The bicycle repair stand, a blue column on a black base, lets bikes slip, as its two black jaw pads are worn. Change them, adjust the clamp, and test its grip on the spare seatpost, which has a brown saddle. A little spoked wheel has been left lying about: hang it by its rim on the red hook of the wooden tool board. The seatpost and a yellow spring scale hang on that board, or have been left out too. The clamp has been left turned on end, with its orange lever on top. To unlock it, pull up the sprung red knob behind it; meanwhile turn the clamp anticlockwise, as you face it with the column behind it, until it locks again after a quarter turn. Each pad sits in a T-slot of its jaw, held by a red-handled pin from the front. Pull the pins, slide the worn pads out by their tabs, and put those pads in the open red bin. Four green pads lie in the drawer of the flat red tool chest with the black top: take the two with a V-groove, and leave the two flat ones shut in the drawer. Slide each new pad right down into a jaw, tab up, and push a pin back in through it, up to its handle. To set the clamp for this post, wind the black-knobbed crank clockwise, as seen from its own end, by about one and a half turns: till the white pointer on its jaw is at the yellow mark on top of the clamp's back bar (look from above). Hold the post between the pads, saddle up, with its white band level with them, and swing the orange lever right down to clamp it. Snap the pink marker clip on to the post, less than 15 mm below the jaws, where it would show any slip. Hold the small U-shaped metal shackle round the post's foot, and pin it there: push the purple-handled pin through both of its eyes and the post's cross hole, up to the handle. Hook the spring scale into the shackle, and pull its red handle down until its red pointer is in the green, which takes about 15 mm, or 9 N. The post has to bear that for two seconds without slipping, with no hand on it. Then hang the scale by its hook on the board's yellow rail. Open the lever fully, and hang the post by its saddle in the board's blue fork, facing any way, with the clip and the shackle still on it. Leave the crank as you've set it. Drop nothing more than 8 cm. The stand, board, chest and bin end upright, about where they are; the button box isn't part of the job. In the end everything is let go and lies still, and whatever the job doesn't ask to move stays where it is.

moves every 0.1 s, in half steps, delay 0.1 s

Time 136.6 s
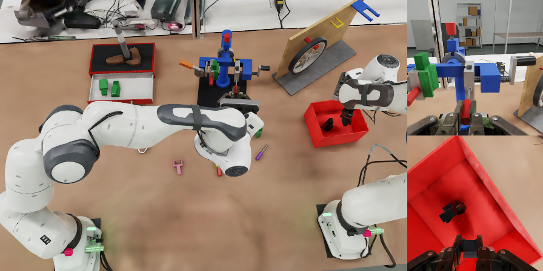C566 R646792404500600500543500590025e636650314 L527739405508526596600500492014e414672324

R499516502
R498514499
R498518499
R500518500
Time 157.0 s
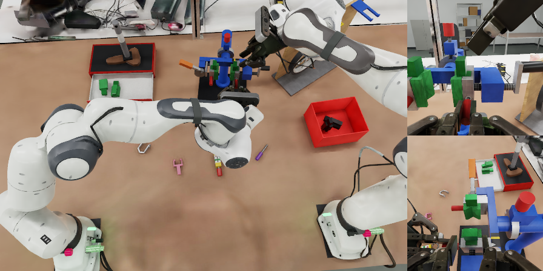C566 R530719420435576504507501600039e625650311 L527739412508526596600500492014e415675326

L501502517
L501502514
L500500507
L500500507
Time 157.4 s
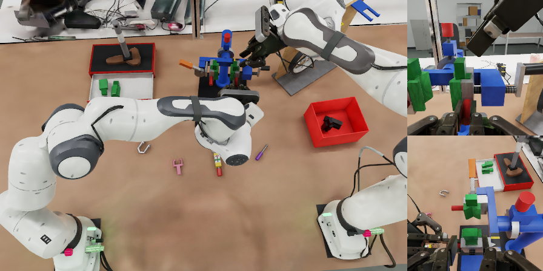C566 R530719420435576504507501600039e625650311 L528739414508526596600500492014e415675327

L500500507
L500500507
L500500507
L500500507
L500500507
L500500507
L500500507
L500500507
L500500507
L500500507
L500500507
R510496499 L500500507500500500516
R522492499 L500500507500500500516
R544482496500498504500 L500500507500500500516
R558478493499498506500 L503502499500500500508
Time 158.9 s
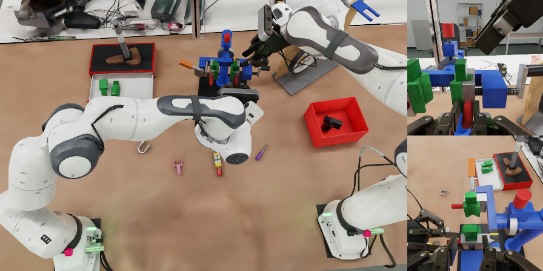C566 R533717420435576504507501600039e626650310 L527739415507526596600500492026e415676327

R565476492498498508500 L500500484
R561478492498498508500 L498500473
R560484494499498509500 L493500454
R562492493499498509500 L487498441
